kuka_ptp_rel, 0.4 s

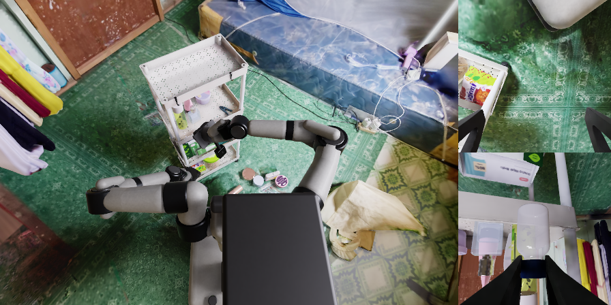R joints -87 30 -72 -120 -67 -31 -38, 365 171 637, 46 54 -70, -76 65 1, 20. L joints -57 82 -94 -129 -33 14 -51, 245 241 358, 1 3 -100, -83 55 1, 89. Camera -161 43 1494, 46 0 -89, 0 -100 0

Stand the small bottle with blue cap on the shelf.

R: PTP_REL {A1 -1.29, A2 -1.39, A3 0.99, A4 0.76, A5 1.50, A6 -0.78, A7 -0.54}
R: GRIP(0.0)
